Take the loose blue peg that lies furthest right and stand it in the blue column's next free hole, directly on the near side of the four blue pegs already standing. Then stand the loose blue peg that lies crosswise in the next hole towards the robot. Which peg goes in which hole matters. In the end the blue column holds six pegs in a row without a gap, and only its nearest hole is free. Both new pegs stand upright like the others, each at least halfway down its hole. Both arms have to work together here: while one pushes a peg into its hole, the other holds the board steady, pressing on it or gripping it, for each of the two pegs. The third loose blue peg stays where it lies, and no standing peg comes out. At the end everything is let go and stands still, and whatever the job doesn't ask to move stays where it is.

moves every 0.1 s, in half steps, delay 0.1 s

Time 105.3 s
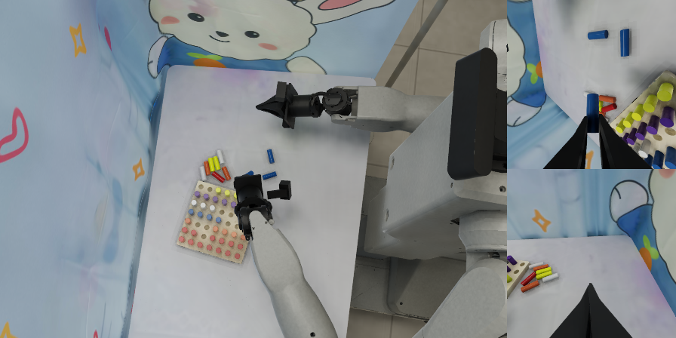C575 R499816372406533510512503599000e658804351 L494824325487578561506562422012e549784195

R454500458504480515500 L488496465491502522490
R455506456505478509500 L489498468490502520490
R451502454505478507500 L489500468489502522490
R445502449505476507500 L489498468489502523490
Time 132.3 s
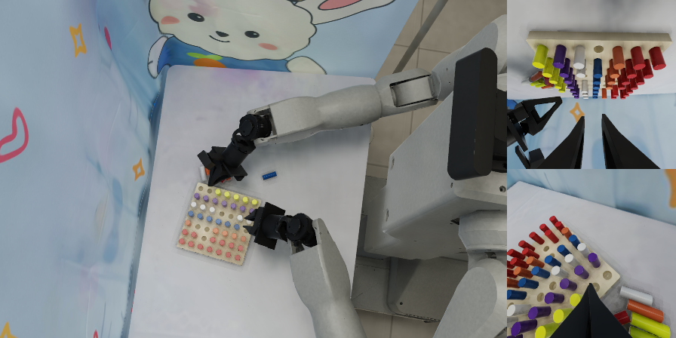C575 R469837326441560445448524582000e607810375 L494824297437576519471500404018e562783184

R495488506 L501504494
R496488500 L499504493
R494488504 L498504495
R496492505 L500504496
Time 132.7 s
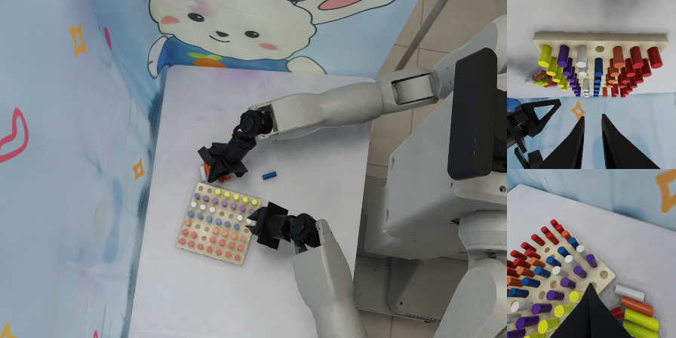C575 R469836327441560446448524582000e608810376 L495824297438576520470500404018e563783183

R496494503
R496496503
R497496501
hold
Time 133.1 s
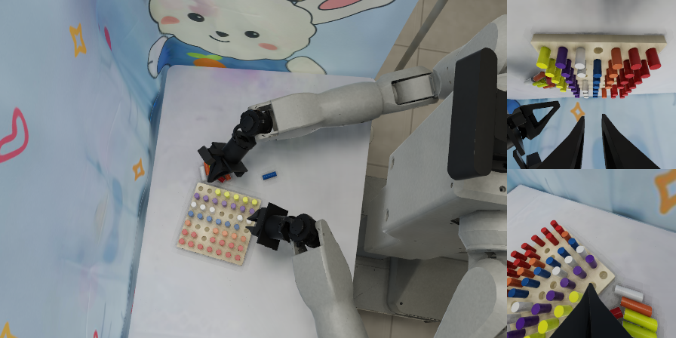C575 R469835327441559446448524582000e608810376 L495824296438576519470500404018e563783183

hold
hold
hold
hold
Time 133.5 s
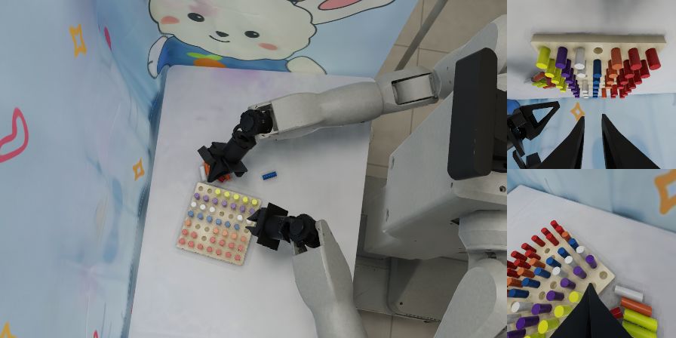C575 R469835327441559446448524582000e608810376 L495824296438576519470500404018e563783183

hold
hold
hold
hold
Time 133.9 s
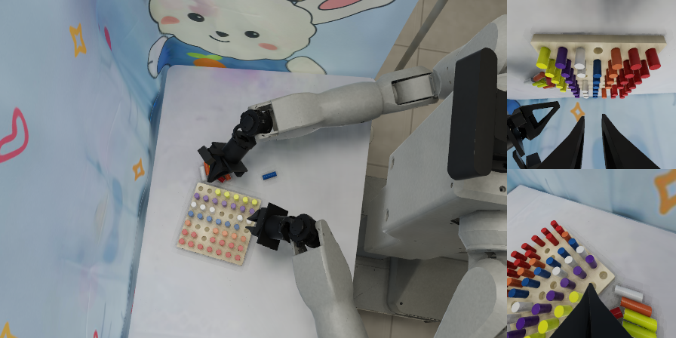C575 R469835327441559446448524582000e608810376 L495824296438576519470500404018e563783183

hold
hold
hold
hold
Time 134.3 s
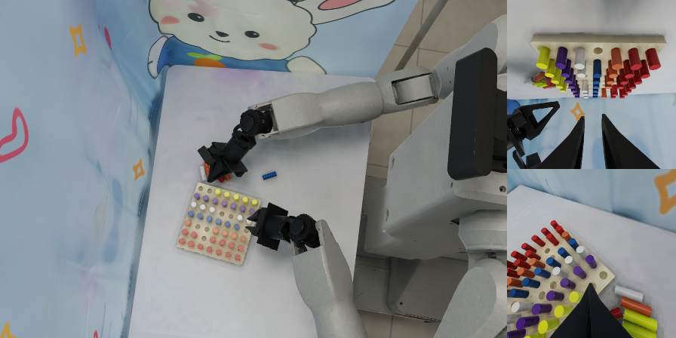C575 R469835327441559446448524582000e608810376 L495824296438576519470500404018e563783183

done
